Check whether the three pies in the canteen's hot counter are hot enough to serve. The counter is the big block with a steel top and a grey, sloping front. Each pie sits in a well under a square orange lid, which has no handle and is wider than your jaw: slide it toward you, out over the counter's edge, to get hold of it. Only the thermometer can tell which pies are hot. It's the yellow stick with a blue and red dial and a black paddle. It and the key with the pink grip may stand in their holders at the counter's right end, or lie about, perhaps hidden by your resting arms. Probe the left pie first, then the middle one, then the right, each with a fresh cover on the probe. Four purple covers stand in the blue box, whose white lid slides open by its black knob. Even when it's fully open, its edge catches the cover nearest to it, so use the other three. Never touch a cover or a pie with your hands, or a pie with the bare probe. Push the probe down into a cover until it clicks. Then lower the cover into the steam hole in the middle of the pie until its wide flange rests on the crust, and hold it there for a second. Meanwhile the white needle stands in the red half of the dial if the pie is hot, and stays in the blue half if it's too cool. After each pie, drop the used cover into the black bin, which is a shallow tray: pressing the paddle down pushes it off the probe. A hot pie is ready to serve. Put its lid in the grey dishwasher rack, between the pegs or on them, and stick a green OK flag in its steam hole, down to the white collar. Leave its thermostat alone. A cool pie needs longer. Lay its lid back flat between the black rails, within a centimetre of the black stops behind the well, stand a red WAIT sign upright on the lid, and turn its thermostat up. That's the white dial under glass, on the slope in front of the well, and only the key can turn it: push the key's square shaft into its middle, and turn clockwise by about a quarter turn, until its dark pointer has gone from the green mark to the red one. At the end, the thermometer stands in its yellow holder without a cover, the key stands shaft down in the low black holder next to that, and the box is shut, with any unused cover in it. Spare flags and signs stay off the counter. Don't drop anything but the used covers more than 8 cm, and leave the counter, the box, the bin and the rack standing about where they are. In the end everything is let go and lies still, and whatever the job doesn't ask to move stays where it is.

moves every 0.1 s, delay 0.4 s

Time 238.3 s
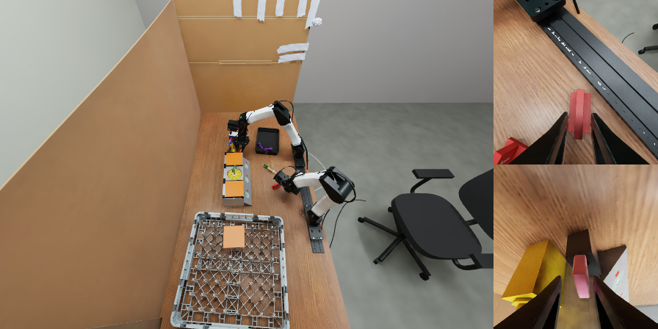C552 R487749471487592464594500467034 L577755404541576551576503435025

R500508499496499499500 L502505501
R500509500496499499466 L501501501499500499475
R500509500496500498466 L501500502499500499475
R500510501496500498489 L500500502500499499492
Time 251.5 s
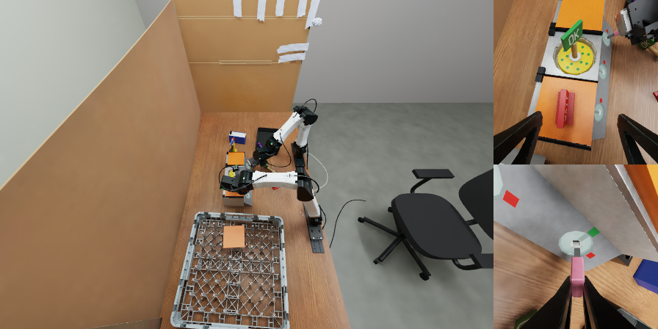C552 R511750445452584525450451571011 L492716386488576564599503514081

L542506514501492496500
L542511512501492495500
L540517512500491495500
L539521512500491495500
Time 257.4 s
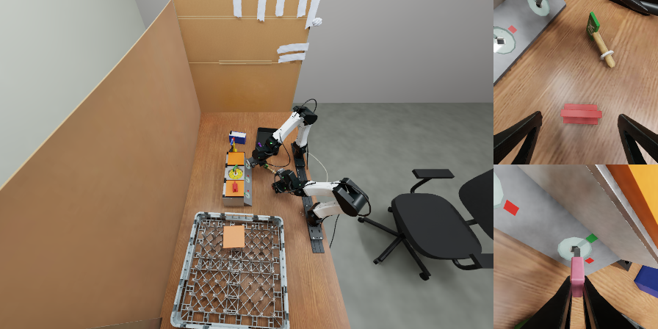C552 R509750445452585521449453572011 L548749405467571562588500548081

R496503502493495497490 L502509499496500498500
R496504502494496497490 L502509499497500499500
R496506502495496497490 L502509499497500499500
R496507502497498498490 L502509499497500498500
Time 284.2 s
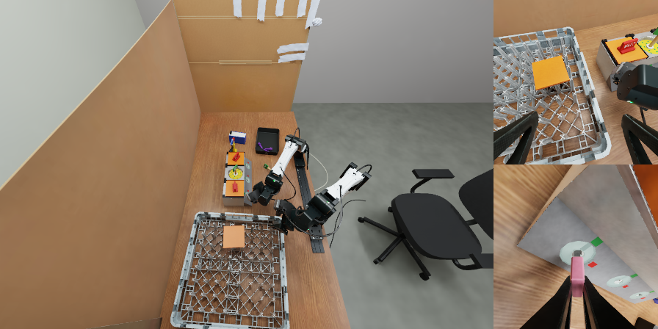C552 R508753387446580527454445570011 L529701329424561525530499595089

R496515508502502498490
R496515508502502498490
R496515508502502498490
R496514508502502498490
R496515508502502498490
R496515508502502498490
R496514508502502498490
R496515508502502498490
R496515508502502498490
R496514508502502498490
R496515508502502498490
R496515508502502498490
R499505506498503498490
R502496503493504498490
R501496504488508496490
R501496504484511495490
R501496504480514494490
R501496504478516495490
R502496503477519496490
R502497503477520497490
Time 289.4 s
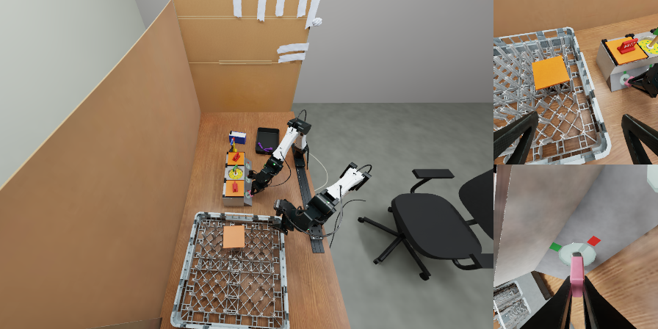C552 R507752386446580473558558557011 L529701329424561525530499595089

R528476503
R533470504499499499490
R531465514496505497490
R529462525494510494490
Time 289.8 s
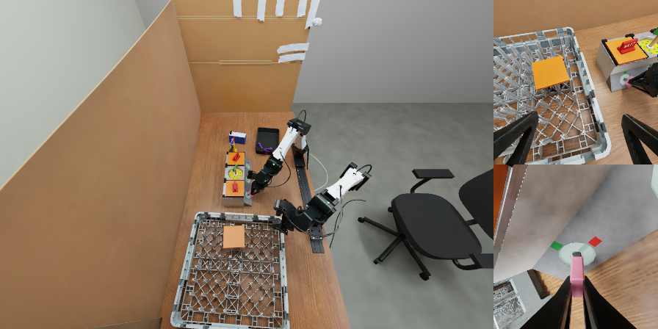C552 R507751386448581475555555563011 L529701329424561525530499595089

R524449530490515493490
R521440529486517493490
R517454532486516492490
R512469534487515491490
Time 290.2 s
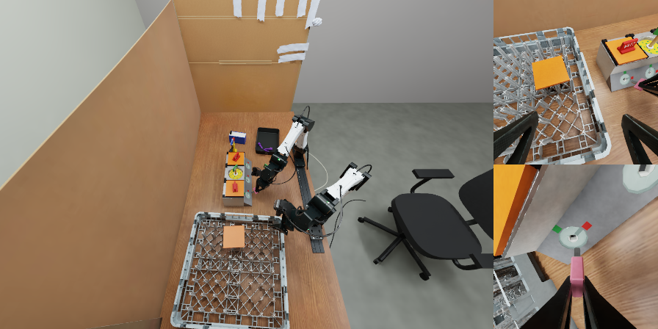C552 R516742390451584476558552562011 L529701329424561525530499595089

R513484537490513489490
R514495525493509491490
R512498526493508491490
R511498532493508490490
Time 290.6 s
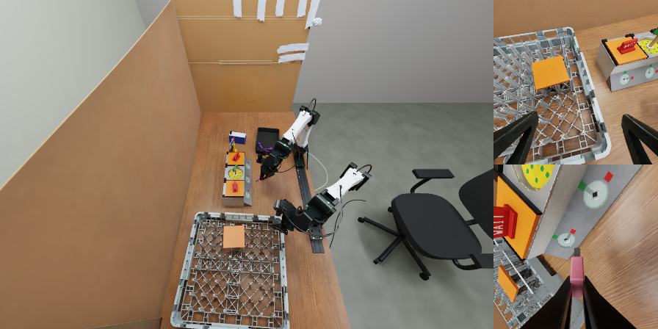C552 R520728402452585478571552547011 L529701329424561525530499595089

R509497540492509489490
R507496539491509490490
R506498538491508490490
R507501536491507490490
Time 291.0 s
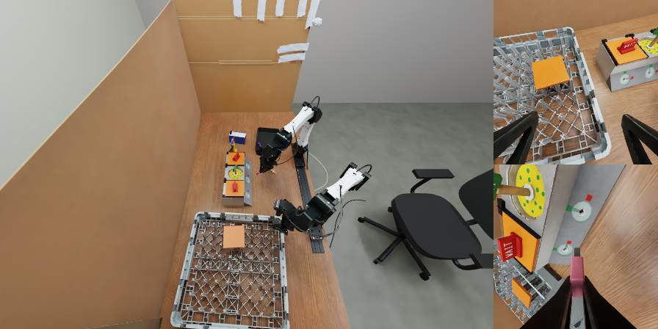C552 R520726413456588480580548535011 L529701329424561525530499595089

R503499534491506491490
R500497532490505492490
R496494530490505493490
R494493529490505494490
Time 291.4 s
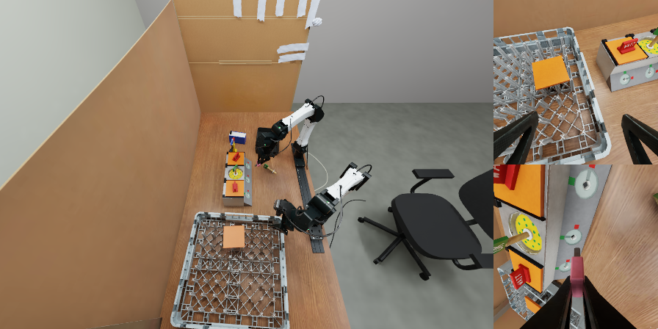C552 R517724428460590481588543519011 L529701329424561525530499595089

R492494529490505494490
R494498529490505493490
R492499529490505493490
R489499528489506493490
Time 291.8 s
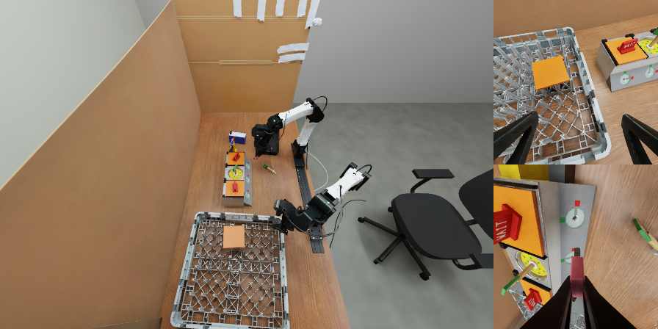C552 R514724443464591480593537505011 L529701329424561525530499595089

R488499527489506494490
R484502524489507493490
R480504521489508493490
R482503513490506495490
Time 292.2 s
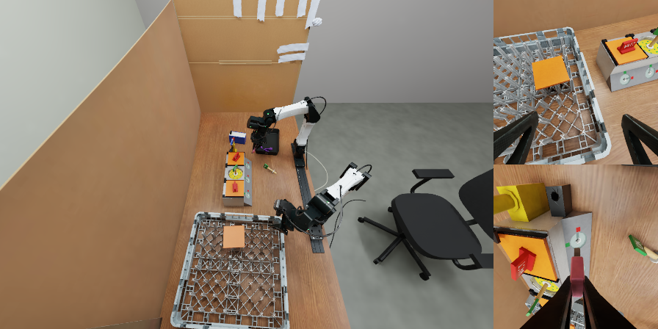C552 R509725457470593479595529491011 L529701329424561525530499595089

R479507505490506496490
R477508498491506496490
R479509495491506496490
R486512494492506496490
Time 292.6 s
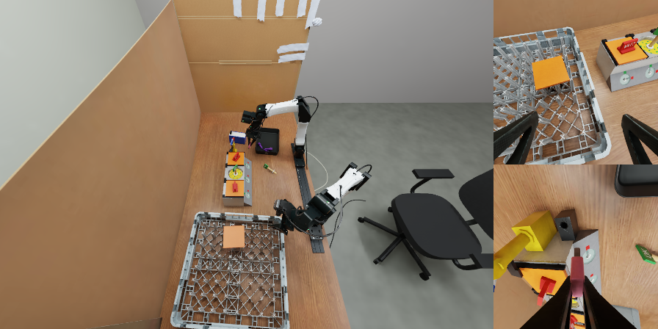C552 R502728468474594476595521478011 L529701329424561525530499595089

R491511494493505498490
R493510494494504499490
R495509494494503498490
R498509493494503498490
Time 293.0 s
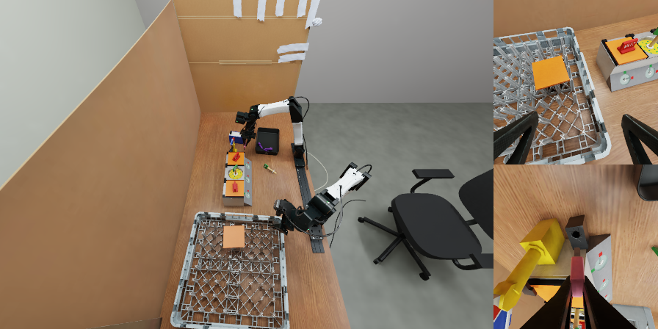C552 R496733469478594473595515473011 L529701329424561525530499595089

R498505493494502499490
R500503493494502499490
R502506493495501499490
R502508493495501499490
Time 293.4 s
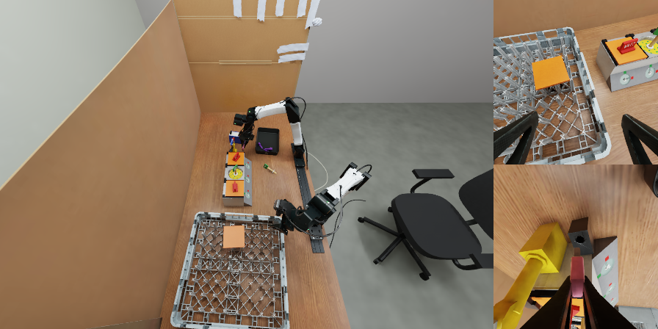C552 R493737470478594473595513470011 L529701329424561525530499595089

R504510493495501498490
R508511492495501497490
R509510492495501496490
R509508492495500496490
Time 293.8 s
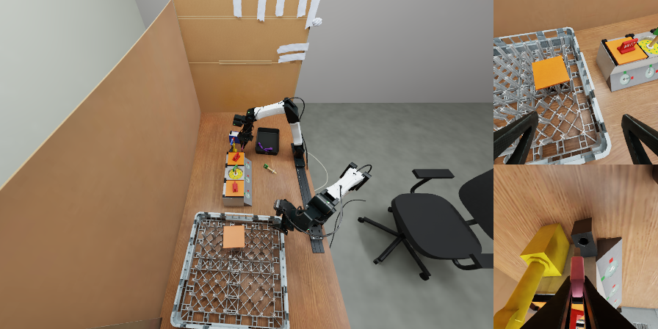C552 R491737470476593473594515469011 L529701329424561525530499595089

R508506492495500497490
R508506492495500497490
R508505492495501497490
R508505492495501497490
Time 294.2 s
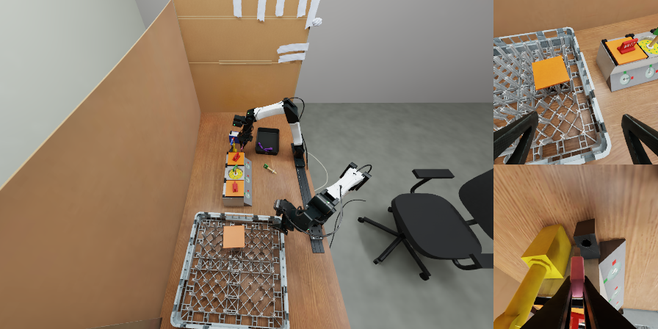C552 R491739470476593473594515469011 L529701329424561525530499595089

R508505492495500497490
R508505492495500497490
R508505492495500497490
R508505492495500497490
R508505492495500497490
R507504494496500497490
R506504494496501498490
R506504494496501498490
R506504495496501498490
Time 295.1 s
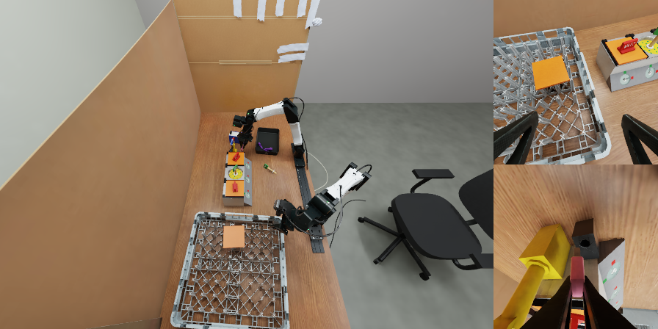C552 R491739469477593472594514469011 L529701329424561525530499595089

R505503495497500498490
R505502495497500498490
R505502495497500498490
R505502495497500498490
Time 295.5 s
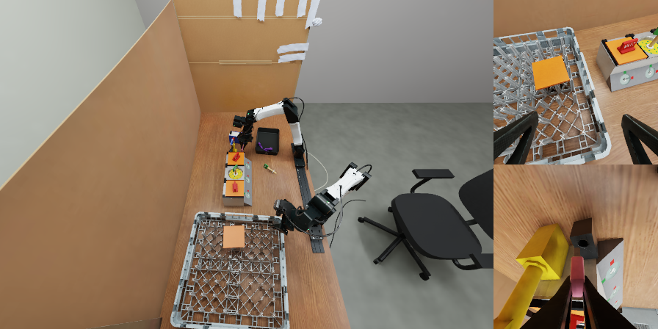C552 R492740469477593471594514469011 L529701329424561525530499595089

R505502495497500498490
R505502495497500498490
R505502496497500498490
R505503497
R503502498
R503502499
R503502499
R503502499
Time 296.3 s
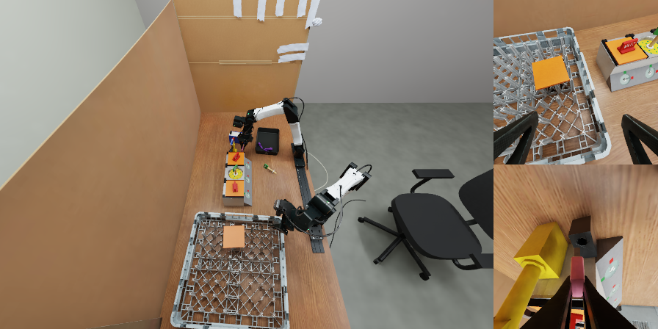C552 R492740468477592469594513469011 L529701329424561525530499595089

R504506501500501497490
R506511503501502495490
R504513503501502495490
R502513504501502496490
R501513503502500496490
R501513503502499497490
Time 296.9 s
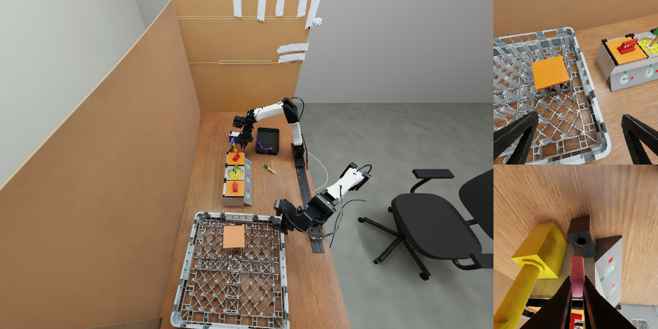C552 R492741468478592469594512469011 L529701329424561525530499595089

R500513503502499497490
R500513503502499498490
R499513502501499498490
R500514502501498498490
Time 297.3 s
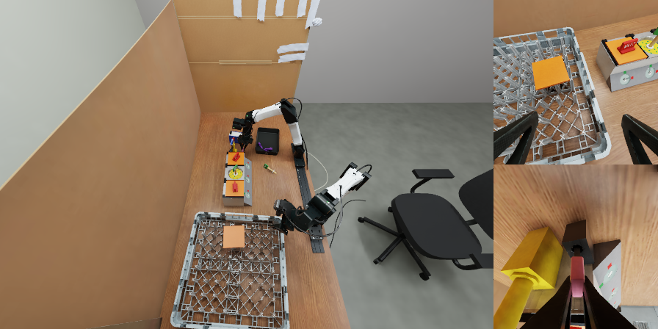C552 R493745468482593469594507468011 L529701329424561525530499595089

R502514503502498497490
R504513503503499496490
R506515504503499495490
R507518504503499495490
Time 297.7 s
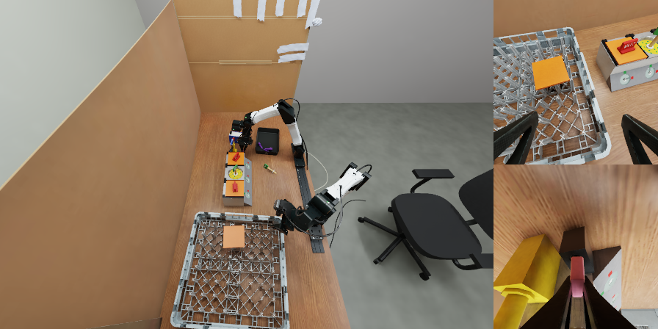C552 R493748468484594469595505468011 L529701329424561525530499595089

R508520504503499494490
R510523505504499493490
R511525505504499492490
R511524505504499492490
R511524505504499492490
R511524505504499492490
R511524505504499492490
R511524505504499492490
R510524505504499493490
R510524505504499493490
R511524505504499492490
R511525505504499492490
R511524505504499492490
R505509502502499497490
R498494499501499501490
R498495499501499501517
R497496499501499501517
R498496500502499501513
R498496500
R497496500
R497496500
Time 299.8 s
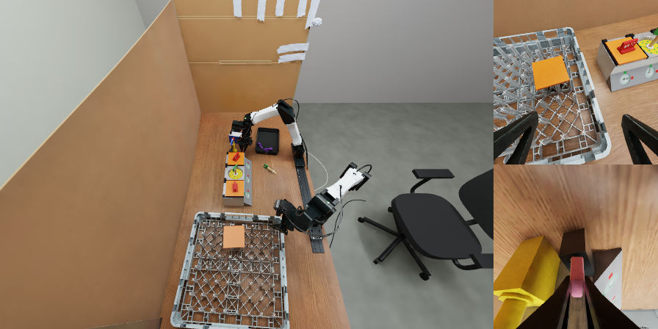C552 R493748468484594468595505468027 L529701329424561525530499595089

R497496501
R497496501
R499493501502499504500
R500490502501499507500
R501485502501499512500
R499475504501499518500
R499465505501499522500
R501462505501499522500
R506462505502498519500
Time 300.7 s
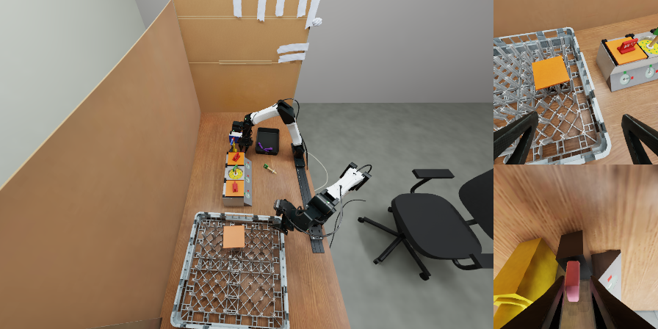C552 R494750468483593468594507468027 L529701329424561525530499595089

R510463506502496516500
R518462509508492513540
R524461512512488511540
R525452513517484513521
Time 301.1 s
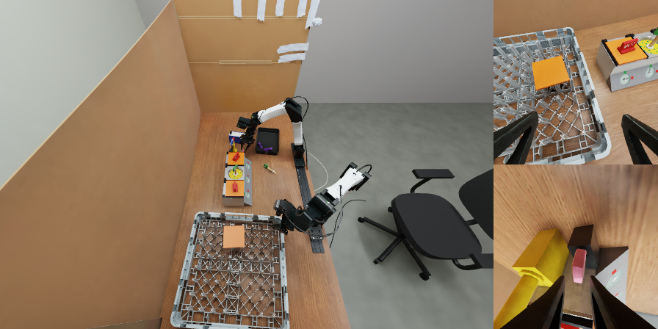C552 R494742470464588469591526467027 L529701329424561525530499595089

R521446517520482515500
R523447517521481515500
R523449517522480515500
R521451516521481515500
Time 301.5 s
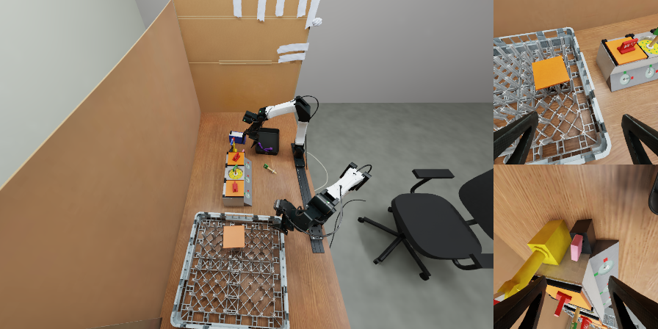C552 R501731473458586471590536476068 L529701329424561525530499595089

R519454515520482514500
R513467511515486511500
R508480507511488508500
R504488504507491505500
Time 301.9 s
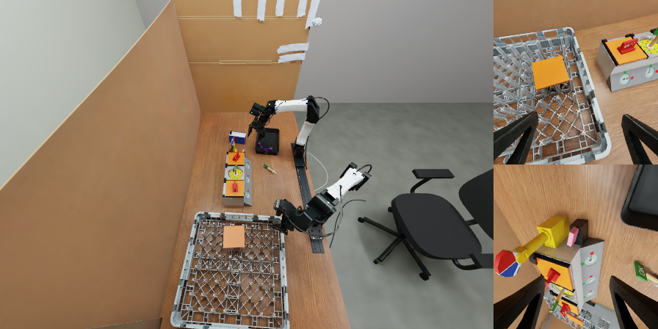C552 R511719476454586476589546498069 L529701329424561525530499595089

R502490503506494504500
R501489503505496504500
R500489502504498504500
R500488502503498504500
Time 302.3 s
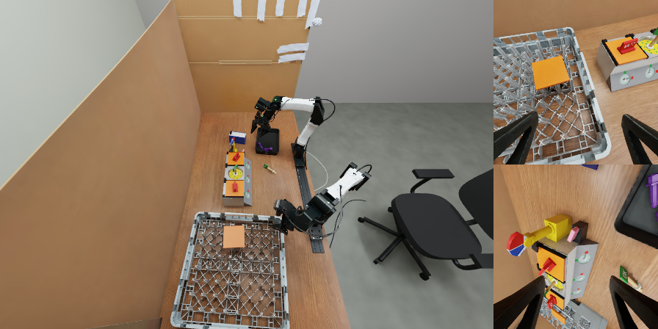C552 R515714479453585478586550512069 L529701329424561525530499595089

R500488502503499504500
R500488502503499504500
R499488502503499504500
R499488502503499504500
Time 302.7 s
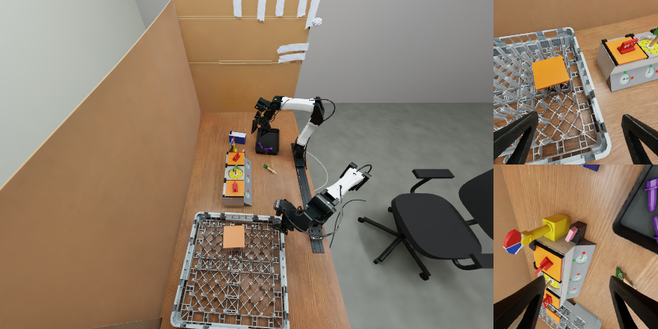C552 R515714479453586478585550514069 L529701329424561525530499595089

R499488502503499504500
R499488502503499504500
R499488502503499504500
R499488502503499504500
R499490502503499504500
R500494502502500502500
R500497502
R500498502
R500498502
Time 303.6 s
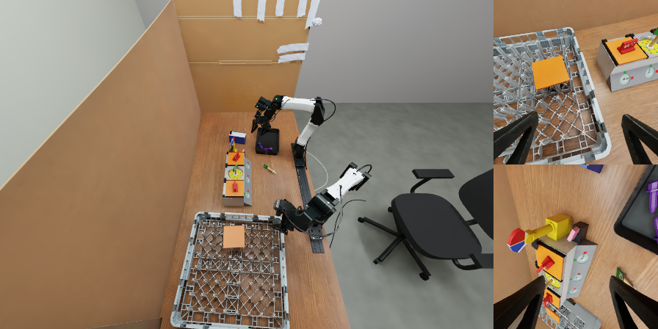C552 R515712479451585479584552516069 L529701329424561525530499595089

R500498502
R500498502
R500498502
R500498501
R499498501
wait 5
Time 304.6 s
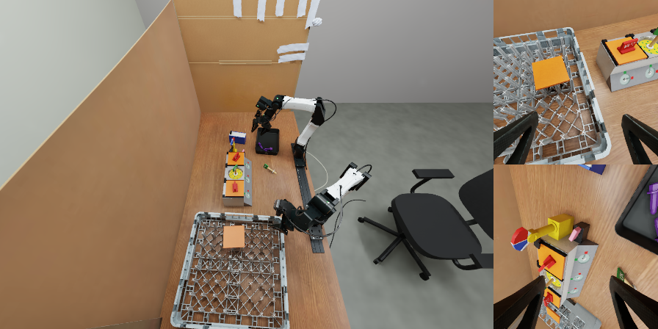C552 R515711479451584479583553516069 L529701329424561525530499595089

hold
hold
hold
hold
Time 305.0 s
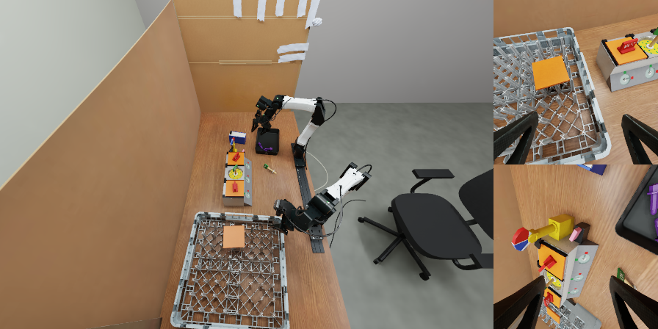C552 R515711479450584480583553516069 L529701329424561525530499595089

hold
hold
hold
hold
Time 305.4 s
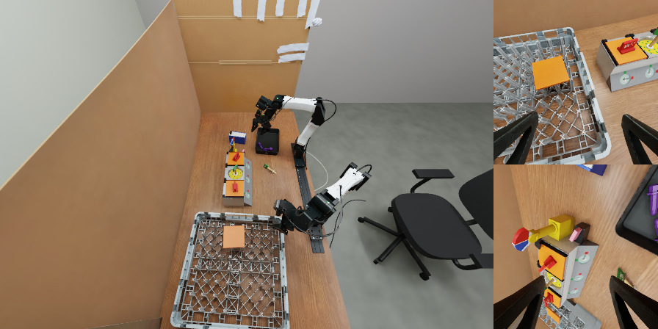C552 R515711479450584480583553516069 L529701329424561525530499595089

done
